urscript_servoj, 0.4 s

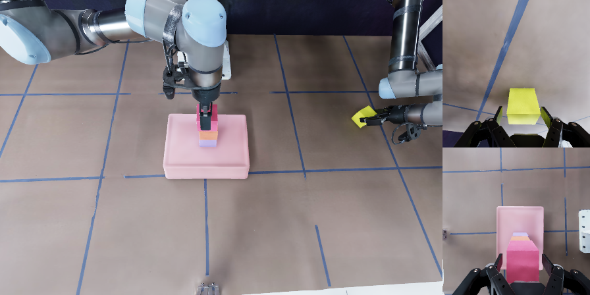R joints 38 -29 88 -113 115 153, 501 2 258, 0 -1 -100, -100 4 0, 88. L joints -67 -93 -75 -81 -155 -21, 375 711 42, -51 -25 -82, 45 -89 0, 88. Camera 857 1 807, -41 7 -91, 6 100 5
servoj([0.6674, -0.5023, 1.5422, -1.9653, 2.0034, 2.6652]) # right
rq_move(0) # right
servoj([-1.1716, -1.6294, -1.3057, -1.4080, -2.7102, -0.3655]) # left
rq_move(0) # left

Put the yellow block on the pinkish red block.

servoj([0.6674, -0.5023, 1.5427, -1.9663, 2.0034, 2.6653]) # right
servoj([-1.1646, -1.6315, -1.2931, -1.4317, -2.7133, -0.3793]) # left
rq_move(211) # left
